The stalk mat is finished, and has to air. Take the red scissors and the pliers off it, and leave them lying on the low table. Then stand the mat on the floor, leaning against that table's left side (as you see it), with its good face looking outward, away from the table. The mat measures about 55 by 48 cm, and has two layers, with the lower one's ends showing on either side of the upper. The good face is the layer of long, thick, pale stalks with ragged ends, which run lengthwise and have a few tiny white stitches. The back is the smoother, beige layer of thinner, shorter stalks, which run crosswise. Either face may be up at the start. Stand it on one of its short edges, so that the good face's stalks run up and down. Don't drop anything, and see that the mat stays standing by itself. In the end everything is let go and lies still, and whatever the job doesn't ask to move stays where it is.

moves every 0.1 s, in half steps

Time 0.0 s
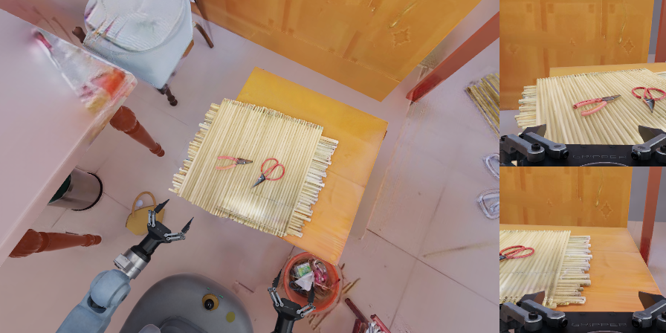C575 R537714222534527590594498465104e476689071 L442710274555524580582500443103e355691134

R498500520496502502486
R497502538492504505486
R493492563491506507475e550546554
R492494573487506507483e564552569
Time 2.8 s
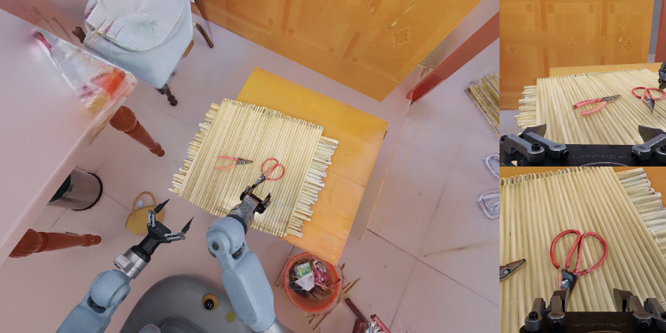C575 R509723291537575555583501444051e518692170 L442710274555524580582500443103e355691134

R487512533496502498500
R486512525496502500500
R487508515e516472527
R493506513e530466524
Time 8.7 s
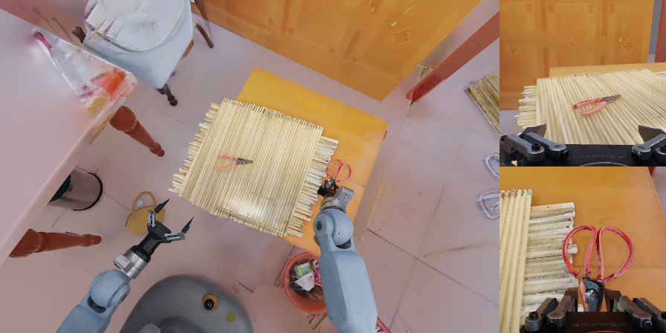C575 R574729299527578557590500457030e559649167 L442710274555524580582500443103e355691134

R576514492500498498490
R554508492
R530518496
R514526501
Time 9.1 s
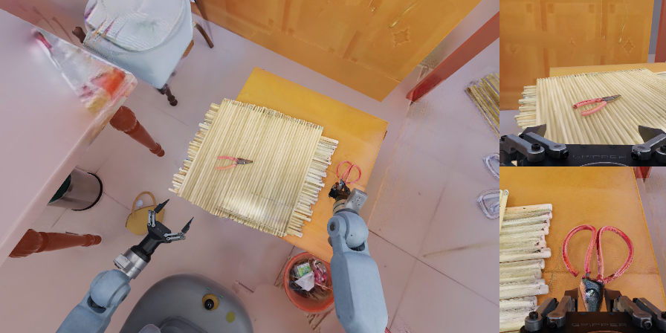C575 R584732298527577557591499458030e560647167 L442710274555524580582500443103e355691134

R514532499e495494512
R510528499e497490512
R510516501
R506510504
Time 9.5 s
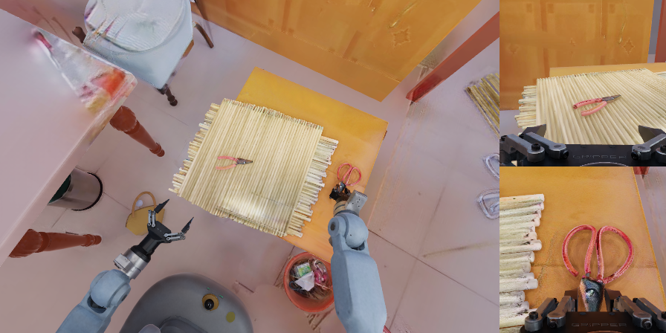C575 R586737298527577557591499458030e559647169 L442710274555524580582500443103e355691134

R504510502
R500516502
R500518500
R498516500e497494508
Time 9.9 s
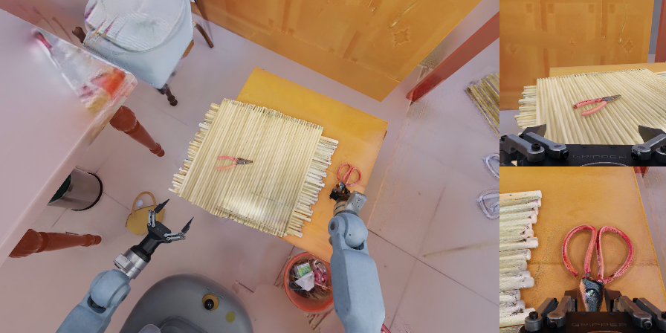C575 R586740298527577557591499457030e559647170 L442710274555524580582500443103e355691134

R498510500500500500520e499492508
R498504500500500500520
R496504500500500500518
R498504498500500500506
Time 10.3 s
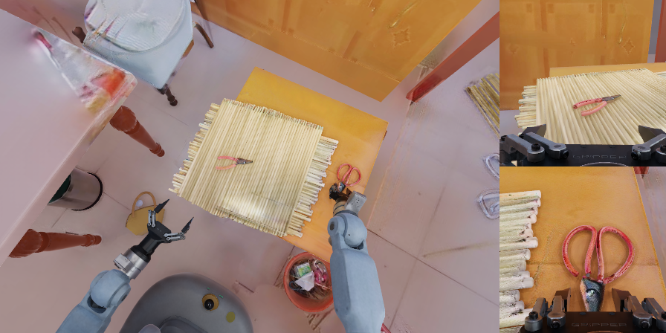C575 R587740298528577557590499457048e559646170 L442710274555524580582500443103e355691134

R498504498
R498504498
R498504498
R498504498
R498504498
R498504498
R498504498
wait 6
R495486492
R493468485
R479446468500500500483
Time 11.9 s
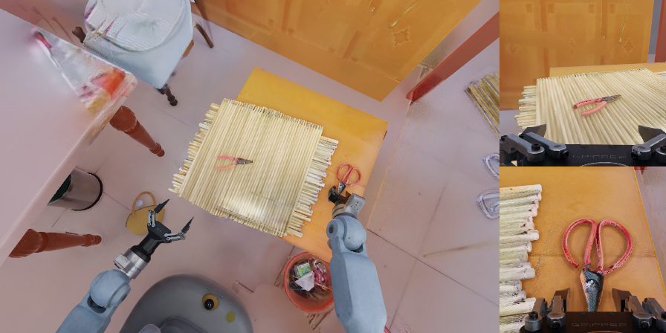C575 R585738294528578556590499457047e561645167 L442710274555524580582500443103e355691134

R467426460502500500483
R449446458504498500468
R443468458504498500477
R442486454502498502485
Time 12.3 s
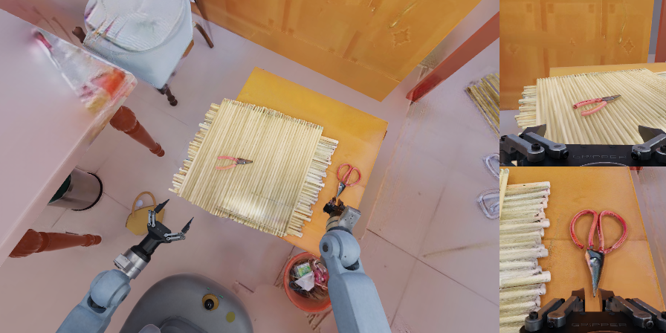C575 R578732285529578556590498456016e566642157 L442710274555524580582500443103e355691134

R446488454502498502491
R450490456502500500494
R455494461
R470492480
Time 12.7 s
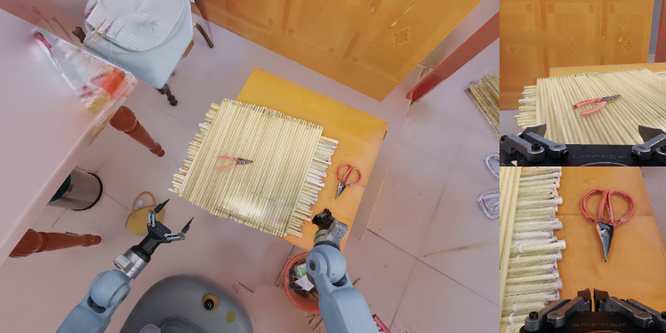C575 R567732274528578556590499457005e569642149 L442710274555524580582500443103e355691134

R483500483
R489506485
R489510483
R493506489
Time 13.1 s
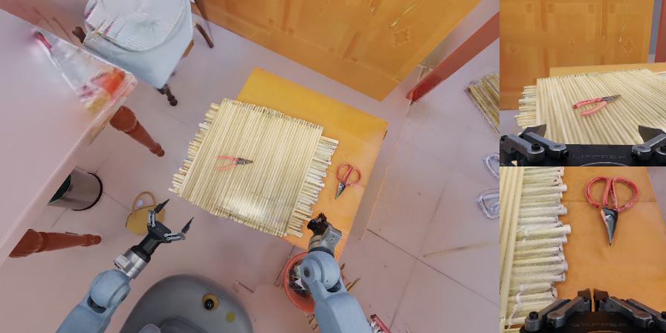C575 R564735271528578556590499457005e569643147 L442710274555524580582500443103e355691134

R495502492
R500498496
R502498498
R504500498
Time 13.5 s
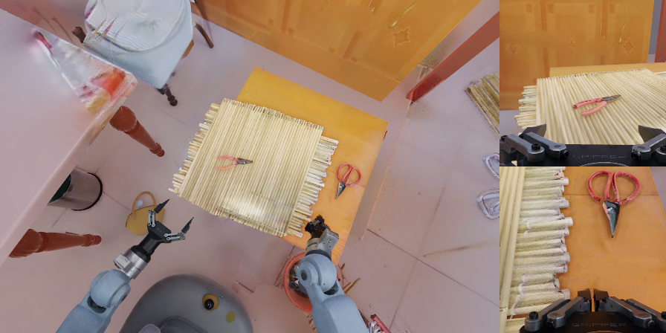C575 R562736269528578556590499457005e569644146 L442710274555524580582500443103e355691134

R502502496
R500502496
R502496500
R506494502
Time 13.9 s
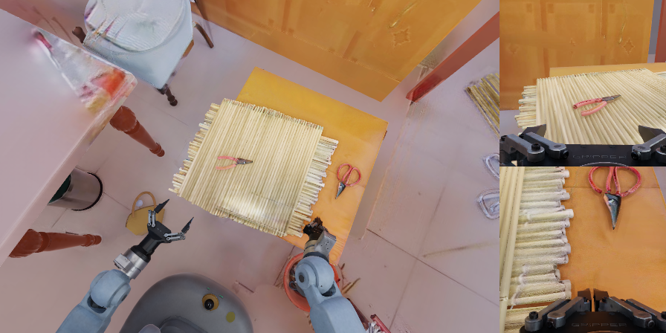C575 R561738267528578556590499457005e569644145 L442710274555524580582500443103e355691134

R508490505
R508490505
R508490505
R509490507
R504492506
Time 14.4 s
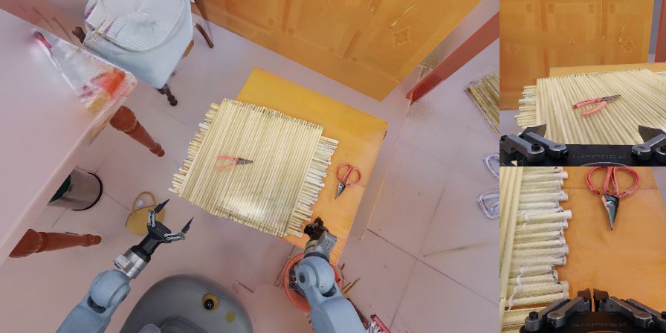C575 R562738267528578556590499457005e569644145 L442710274555524580582500443103e355691134

R502492506
R502492506
R502492506
R502492506
R502494504
R500496502
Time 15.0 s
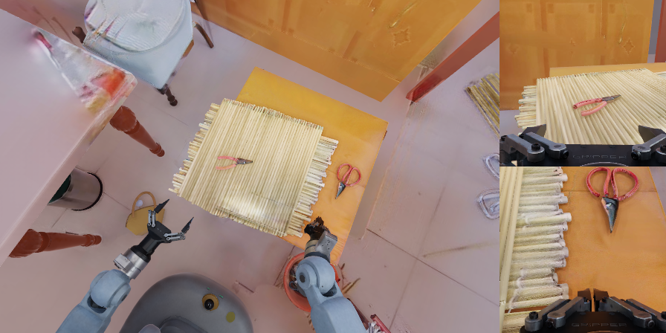C575 R562737268528578556590499457005e569644145 L442710274555524580582500443103e355691134

R500498502
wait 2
R496504502
R492510505
R479514510
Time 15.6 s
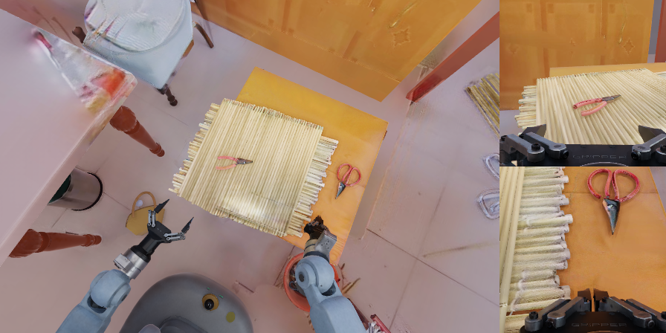C575 R562738269529577557590499456005e569645146 L442710274555524580582500443103e355691134

R467514513
R459508517
R459506515
R473504510
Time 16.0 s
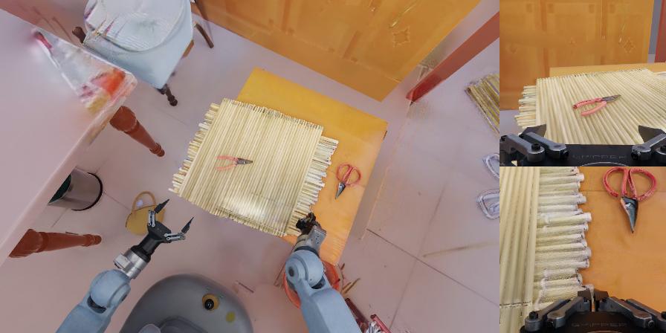C575 R556738272529577557590498456005e567647151 L442710274555524580582500443103e355691134

R477504508
R471506510
R465506513e491518513
R469506508e491518509
